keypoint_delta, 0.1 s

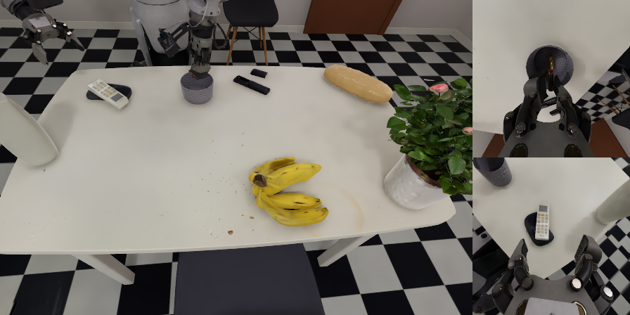R -462 406 645, 63 62 -47, -56 -6 -83, 99. L -94 448 671, -16 98 -8, -48 0 88, 9. Camera 541, 5 80 60, 100 -6 0

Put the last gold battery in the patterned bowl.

R500500500503500504497500496 L497521499505500492496500508
